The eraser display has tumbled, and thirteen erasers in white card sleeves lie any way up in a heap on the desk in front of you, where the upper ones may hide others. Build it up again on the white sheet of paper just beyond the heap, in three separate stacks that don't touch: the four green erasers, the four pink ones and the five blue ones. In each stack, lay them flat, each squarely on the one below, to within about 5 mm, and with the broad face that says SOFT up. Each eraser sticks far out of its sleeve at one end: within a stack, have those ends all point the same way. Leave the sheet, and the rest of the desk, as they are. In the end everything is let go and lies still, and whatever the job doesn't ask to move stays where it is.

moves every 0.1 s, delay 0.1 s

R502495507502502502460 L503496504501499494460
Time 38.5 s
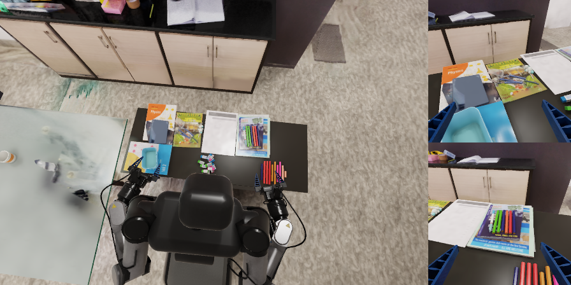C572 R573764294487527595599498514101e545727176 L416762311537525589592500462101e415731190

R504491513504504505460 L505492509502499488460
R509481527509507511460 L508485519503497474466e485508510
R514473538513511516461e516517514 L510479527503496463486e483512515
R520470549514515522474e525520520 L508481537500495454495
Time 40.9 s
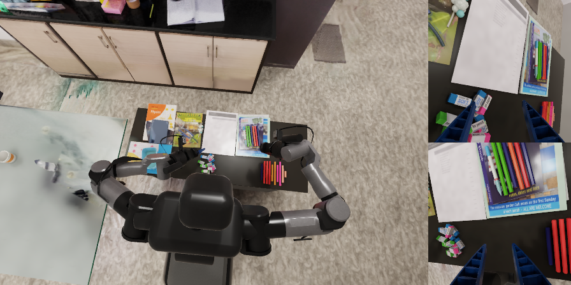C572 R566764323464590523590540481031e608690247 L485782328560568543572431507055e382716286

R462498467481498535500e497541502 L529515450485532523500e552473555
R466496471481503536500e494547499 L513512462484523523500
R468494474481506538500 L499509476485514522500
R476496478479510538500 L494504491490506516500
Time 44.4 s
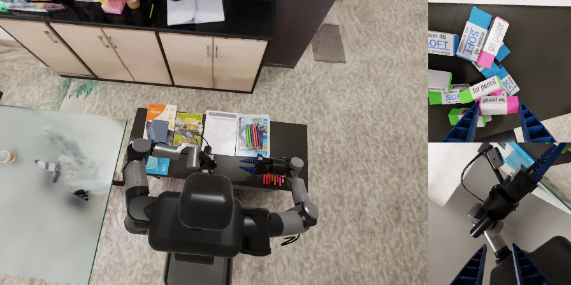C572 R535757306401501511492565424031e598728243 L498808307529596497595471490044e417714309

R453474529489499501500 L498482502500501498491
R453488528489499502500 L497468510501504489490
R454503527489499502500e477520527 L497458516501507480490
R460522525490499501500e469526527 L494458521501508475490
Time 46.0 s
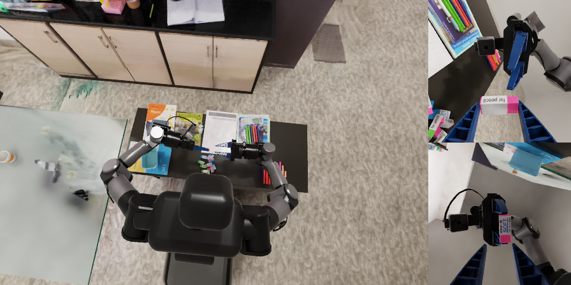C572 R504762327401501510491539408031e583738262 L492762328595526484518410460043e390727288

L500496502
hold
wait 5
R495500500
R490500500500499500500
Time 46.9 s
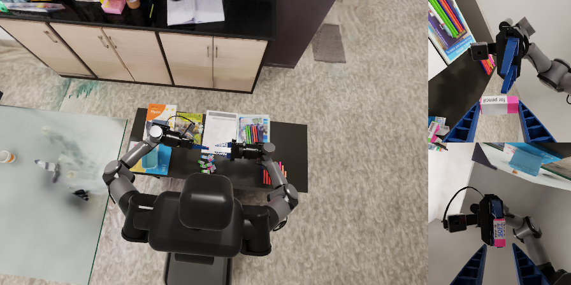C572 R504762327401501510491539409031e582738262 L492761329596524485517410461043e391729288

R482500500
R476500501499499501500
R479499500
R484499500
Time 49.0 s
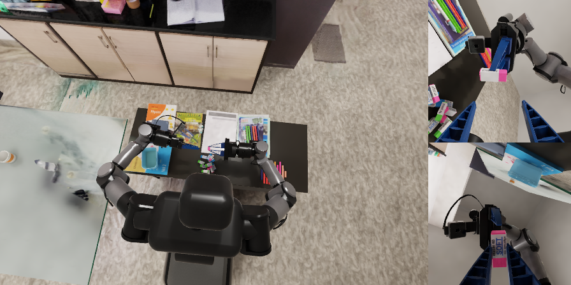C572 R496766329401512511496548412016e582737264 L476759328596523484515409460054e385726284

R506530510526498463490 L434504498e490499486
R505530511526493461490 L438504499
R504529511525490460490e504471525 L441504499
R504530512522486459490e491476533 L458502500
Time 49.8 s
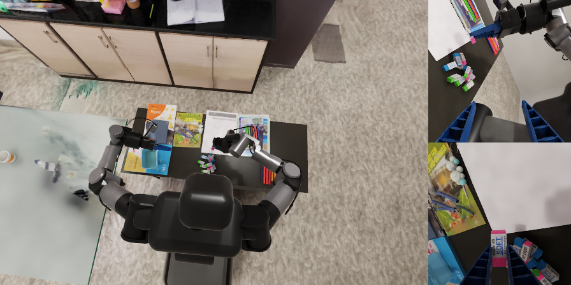C572 R503793339462590523581544462016e580718284 L441761327596524485516409461054e380723279

R501526512504479463490e432500533
R501518511502486473490e447503519
R499512505500491484490
R502505503500496492490
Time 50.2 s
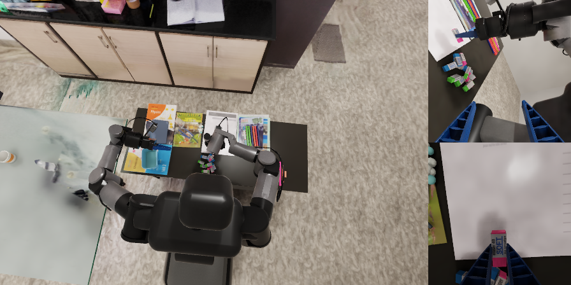C572 R504803343501598522599502488016e558718296 L441761327596524485516409461054e380723280

hold
hold
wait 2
R500504500
R500508499
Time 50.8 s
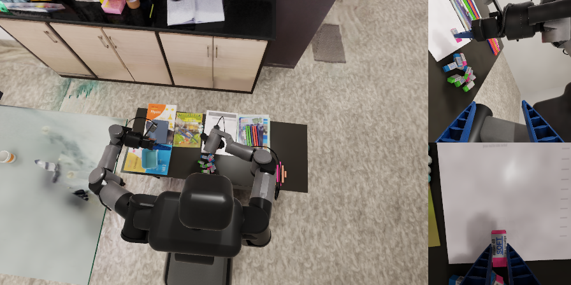C572 R504804344504597522599499488016e554718297 L441761327596524485516409461054e380723280

R500516497
R501521497499499500490
R501519498
R501513500
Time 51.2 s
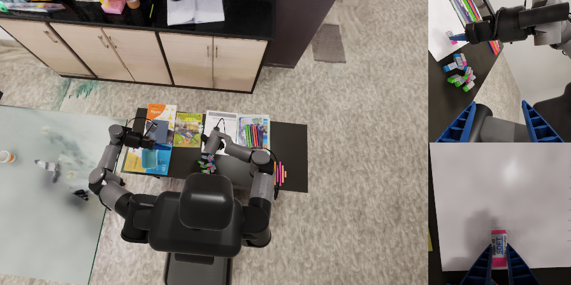C572 R504810343503598522599499489016e553720296 L441761327596524485516409461054e380723280

R500508500
R500505499
R500502499
hold
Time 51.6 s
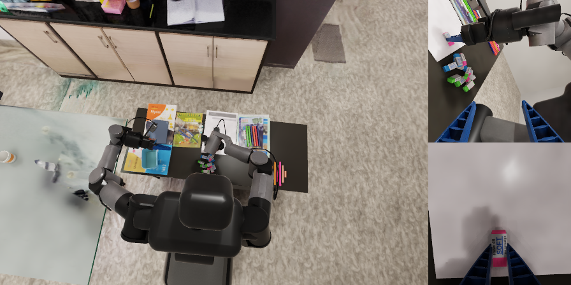C572 R504812343503598522599499489016e552721296 L441761327596524485516409461054e380723280

hold
hold
R500501499499500500514
R500500499499500500514
R499495499500500500511
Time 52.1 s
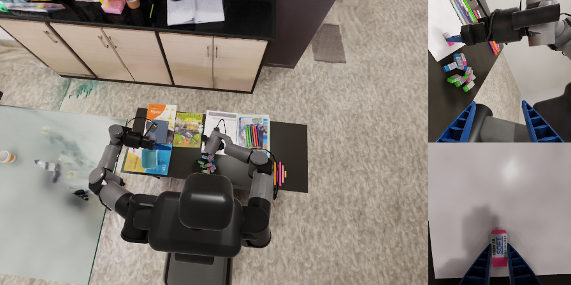C572 R504813343504598521599499489027e553721296 L441761327596524485516409461054e380723280

R499489499
R499480494498491501500
R499474488496482502500
R499475480494465503500
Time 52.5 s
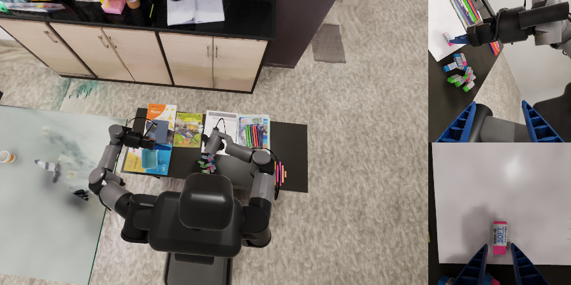C572 R504808340501598519600499498029e556719296 L441761327596524485516409461054e380723280

R498478473493451505500
R499481472495449508525
R499482472497450510525e527498490
R500488479498464508515e518503491
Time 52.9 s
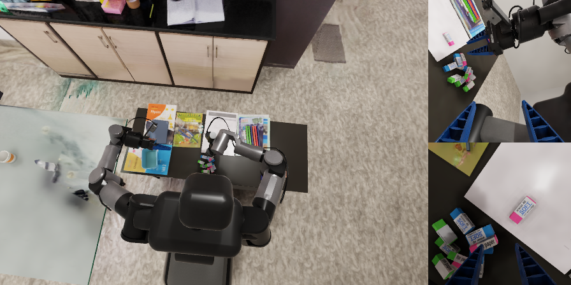C572 R503799329484599505577509563045e566714295 L441761327596524485516409461054e380723280

R499493485498479506500
R499496494500490503500
R499498499
hold
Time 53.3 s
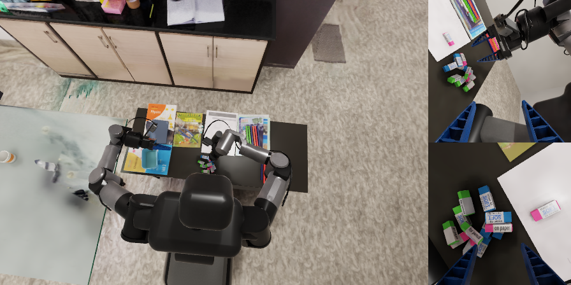C572 R503797324477597498555515582053e571714292 L441761327596524485516409461054e380723280

hold
hold
R498506500
R497512500
R495521498
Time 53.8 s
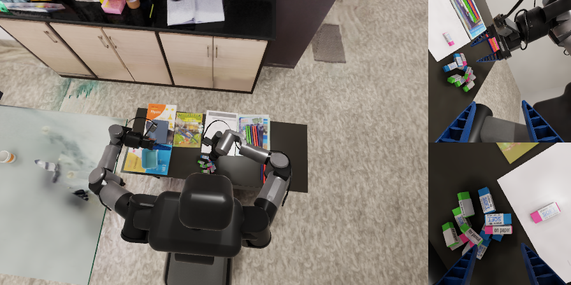C572 R502799325476597499555514582053e570715292 L441761327596524485516409461054e380723280

R494528498
R495525497
R497519497
R498511498
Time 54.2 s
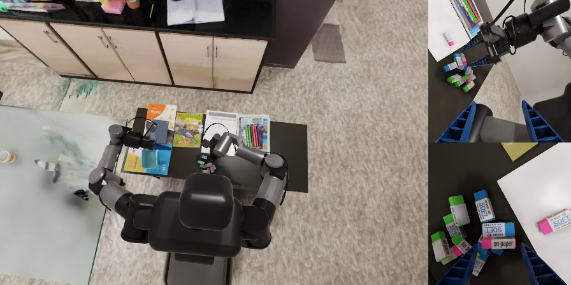C572 R500807324476597499555514582053e567719292 L441761327596524485516409461054e380723280

R499507498
R500504499
R501502500
R501501500
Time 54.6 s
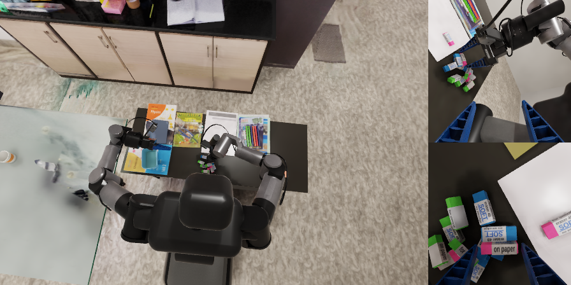C572 R499809324476597499555515582053e566721292 L441761327596524485516409461054e380723280

hold
hold
hold
R500501499499500499480 L500500500500500500476
R500501499499500499480 L500500500500500500476
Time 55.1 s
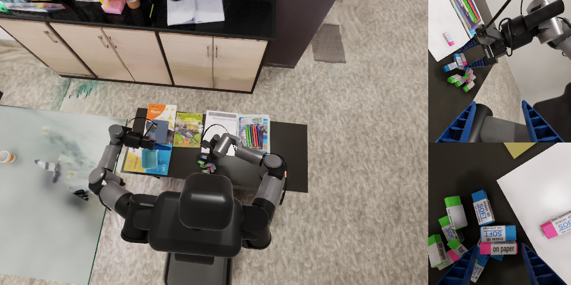C572 R500809324476597498555515582050e566721292 L441761327596524485516409461049e380723280

R500500500500500500488 L500500500500500500486
R500500500500500500490
R500500500500500500490
R500500500500500500491
hold
R500499500 L509501501498501501500
R500498500 L517503501496501503500
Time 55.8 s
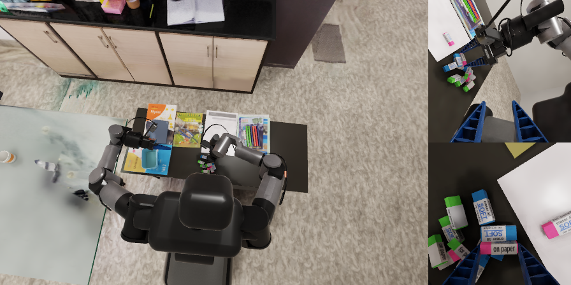C572 R500809324477597498555515582044e566720292 L441761328596524485517409461031e380723280

R500487500501501501490 L538506502492501506500
R500477501501501503490 L553510503488501508500
R498459505505504511490 L564510503486502509500
R497446506509507518490 L567511504485502510500
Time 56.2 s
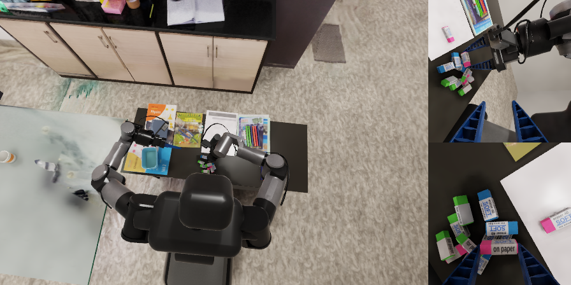C572 R499800324470596502557516581044e573717289 L460765329592533480529407477031e385724285

R497440505511508523490 L565510504486501509500e532512525
R497440504511508525490 L562509504487501509500e536512524
R499456502508507519490e535499467 L545505503492500506500
R501473501505505512490e521504476 L530503502495500504500
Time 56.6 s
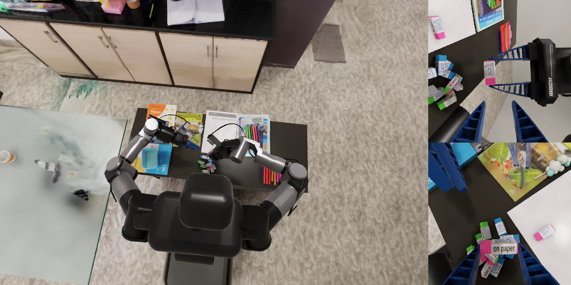C572 R498778326444581520559522578044e588713279 L484769331588541474540409494031e395727293

R500488499502502506490 L513503500497500503500
R501496500 L506500499
L500500500
hold
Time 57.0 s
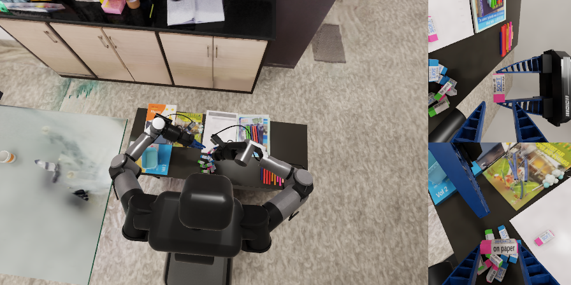C572 R498775326441577522559523577044e592713275 L487769331587542473543410496031e399727295

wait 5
L505502498
L509504497501501501500
L516507494
L520508493501500501500
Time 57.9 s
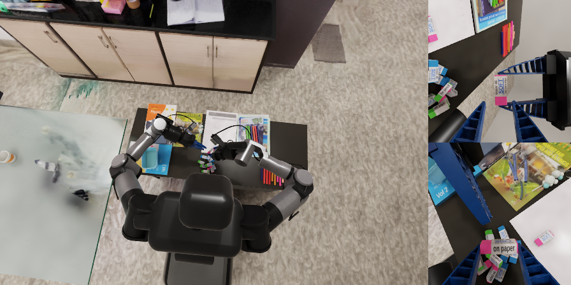C572 R498775326441577522559523577044e592713275 L490771330586543473544410495031e400728295

L518507493
L513506495
L508504497
L505503498
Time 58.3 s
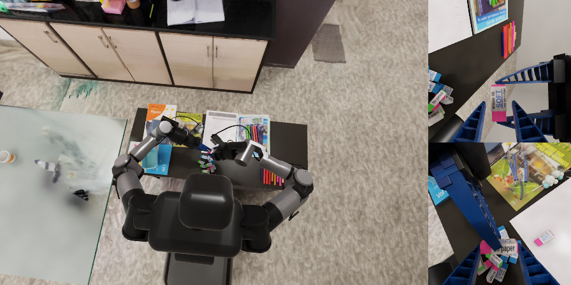C572 R498775326441577522559523577044e592713275 L495773328586544473544411494031e401729295

L502501499499500500478
L501501500499500500478
L500500500500500500488
L501500500500500500494
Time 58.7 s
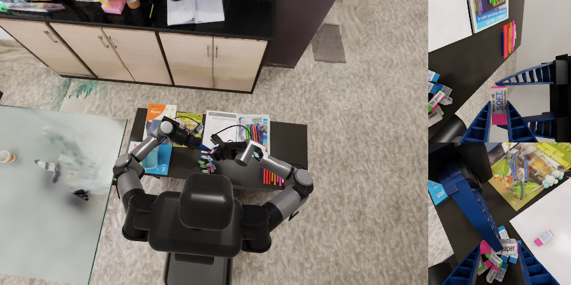C572 R498775326441577522559523577044e592713275 L496774328585544472544411495016e402730295

L501500500500500500494
L500500500500500500494
R500500500500500500514
R500500500500500500511
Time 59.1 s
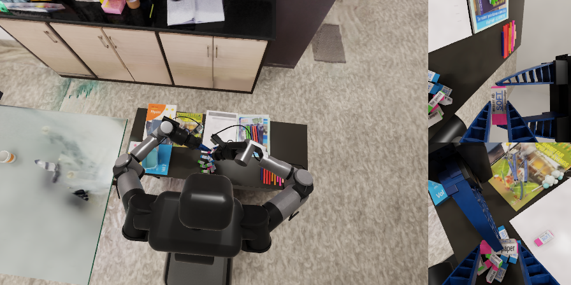C572 R498775326441577523559523577045e592713275 L496774328585544473544411494016e402730296

R502497499500500500508
R504494498
R517491498 L499500501
R528489498 L497500502501499502490
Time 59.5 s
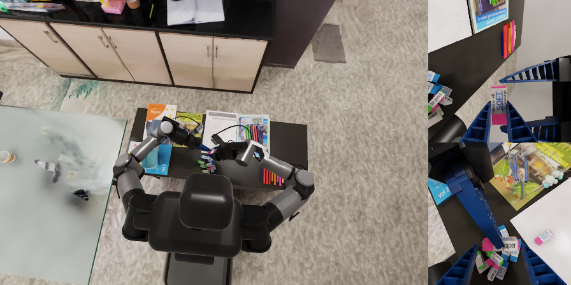C572 R499773325440577522559524577054e594712273 L496774328585544473544411495016e402729296

R544494501 L497505507506497508490
R554499503 L497510510510495514504
R564505505 L503518512514493521500
R567507506 L507524514518491526500
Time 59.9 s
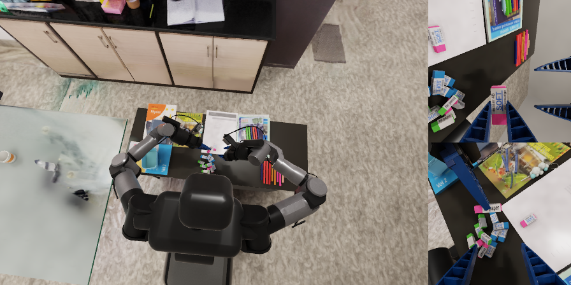C572 R519771325439577522558523578054e602704262 L496779332577563486562422489016e400724298

R568508505e513494470 L510525513519493528490
R568508505e509498474 L510525513519493528490e527484523
R563508504 L512525514519494529504e543495524
R560508504 L514526513518494530500
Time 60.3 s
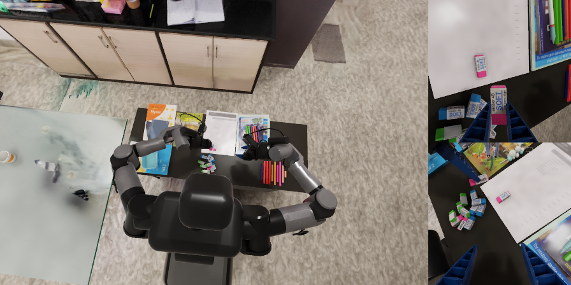C572 R545774326440577522558523578054e606701253 L499790339544588516589458484016e409718305

R542505502 L514523513517494528490
R528503502 L511522512515494526490
R512501501 L508515509510496518504
R505501501e499507497 L506509506506497512500
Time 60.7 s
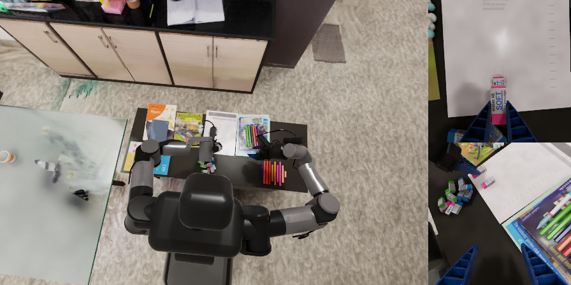C572 R557775326440577522559523577054e607701250 L503798342512593536599492486016e430719309

Re499507498 L500504505503498506490
hold
L499500502501500500504
hold
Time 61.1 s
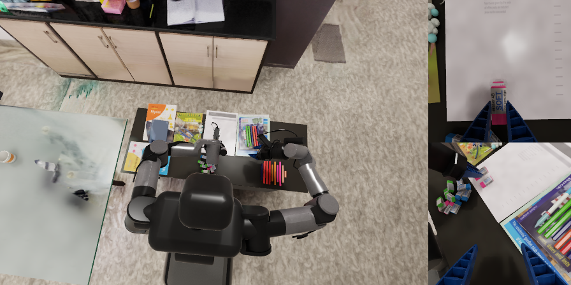C572 R557775326440577523559523577054e607702250 L504800344505592540599500488016e438719309

L499500500500500500490
hold
hold
hold
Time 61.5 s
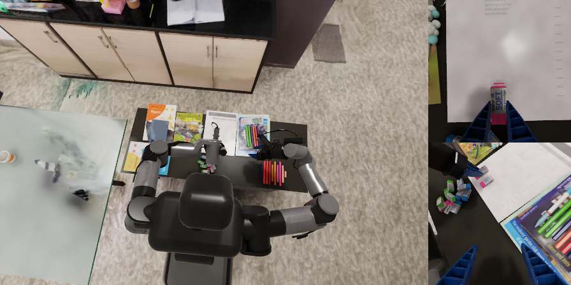C572 R557775326440577522559523577054e607702250 L504800344505591540599500488016e438720309

hold
L499504497
L499508495
L499515496
L500519498
L500518501
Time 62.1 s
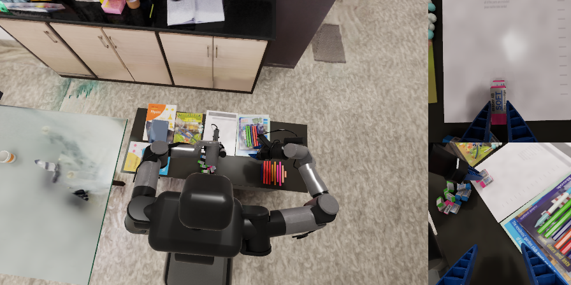C572 R557775326440577522559523577054e607702250 L504804343505592540599500488016e438721308

L500514503
L501508503
L500504502
hold
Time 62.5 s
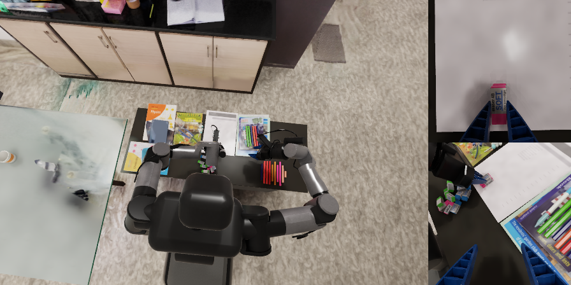C572 R557775326440577522559523577054e607702250 L504809344505592540599500488017e439723307

hold
hold
hold
L501500500500500500514
L500500499500500500514
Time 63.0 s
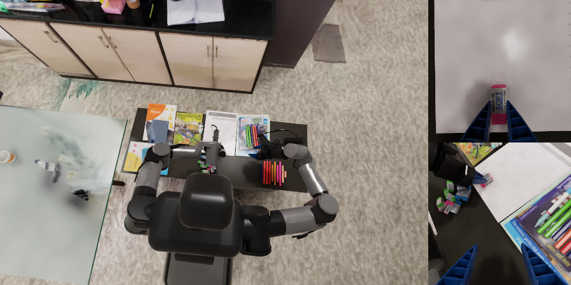C572 R557775326440577522559523577054e607702250 L504809344505592540599500488017e439723307

L500495499500500500511
L500491498
L497482488499497499500
L495477477499494498500
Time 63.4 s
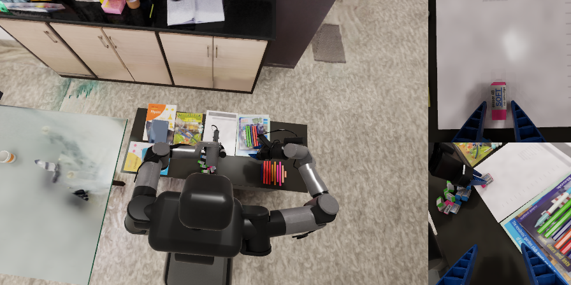C572 R557775326440577522559523577054e607702250 L503806342504592540599500489029e438723307

L491480459498488495500
L487484445498483493500
L484489438497482493525
L485490439497483494525
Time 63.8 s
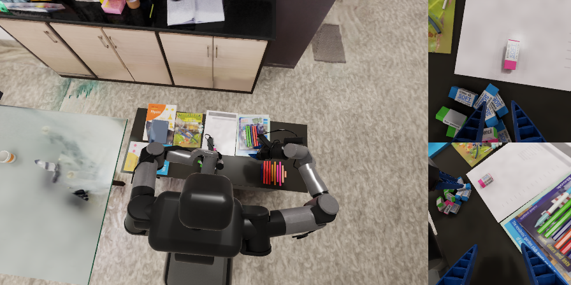C572 R557775326440577522559523577054e607702250 L498799324503592538599493510034e432724307

L489494456498488496515
L494496471499493497500
L497498487499496498500
L499500495e501496503
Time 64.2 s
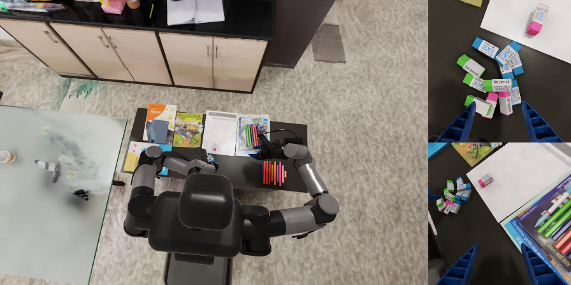C572 R557775326440577522559523577054e607702250 L494797308502593536596487526054e430729304

L500500500e501494504
hold
hold
hold
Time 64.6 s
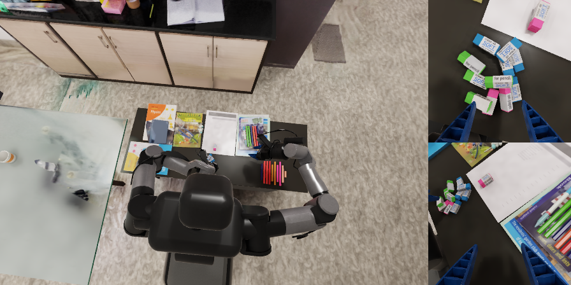C572 R557775326440577522559523577054e607702250 L494797308503593536596487526054e430728305

L500505502
L500511504
L500520508
L500526510e501500500
L499523508e502498501
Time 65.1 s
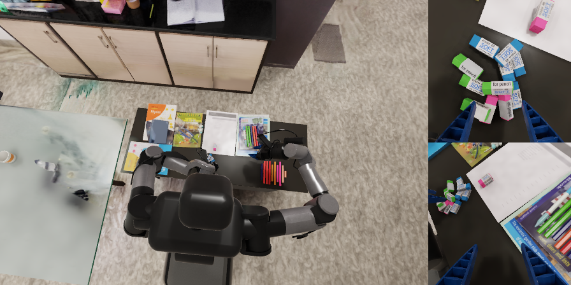C572 R557775326440577522559523577054e607702250 L494804311503593535596487526054e429729304

L499516507
L500509505
L500505502
L500502501
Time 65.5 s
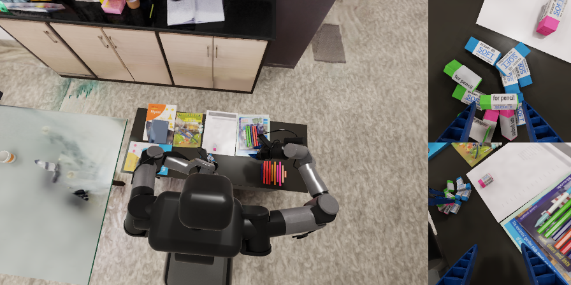C572 R557775326440577522559523577054e607702250 L494808313503593536596487526054e430729304

L501501500
hold
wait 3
L500500500500500500480
L500500500500500500480
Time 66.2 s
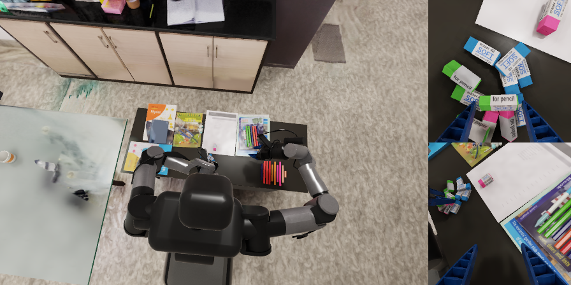C572 R557775326440577522559523577054e607702250 L494808313503593536596487526050e430729304

L500500500500500500488
L500500500500500500491
L500500500500500500491
L500500500500500500491
hold
L500498500
L500490500
L500483499
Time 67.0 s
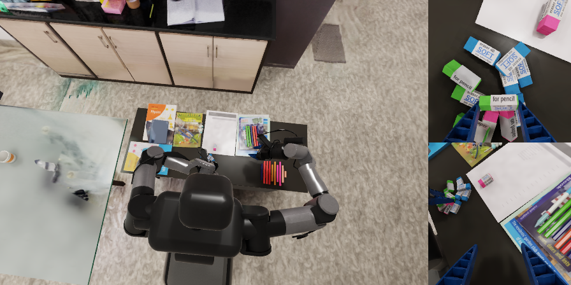C572 R557775326440577522559523577054e607702250 L494808313502593536596487526043e429729304

L499480508497492493490
L498481516494485487490
L494490531487473480490
L494498539482466474490
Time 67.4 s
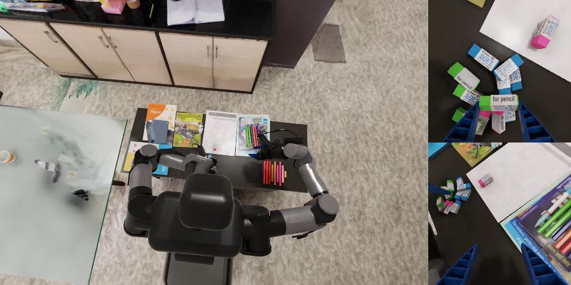C572 R557775326440577522559523577054e607702250 L494801317510595529588478542043e422727305

L489503548478460474490
L490504546474460475490
L491503546472462479490
L491503544472465483490
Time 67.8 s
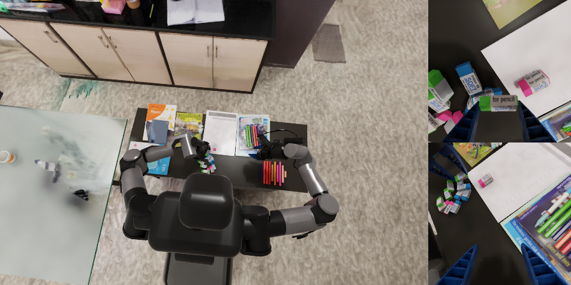C572 R557775326440577522559523577054e607702250 L491803336537593505537481591043e410729300

L496501531479476488490
L497500520486485493490e514506501
L501499509493493497490e509505500
L502499503498497498490
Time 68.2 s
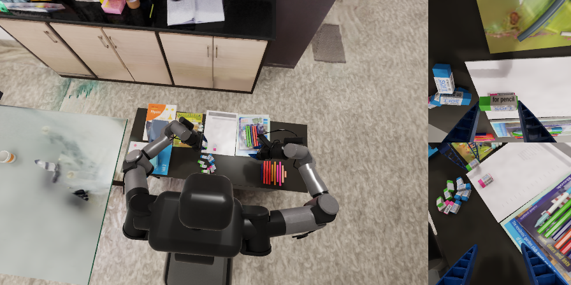C572 R557775326440577522559523577054e607702250 L490803346547588495512500599043e413730300

hold
hold
hold
hold
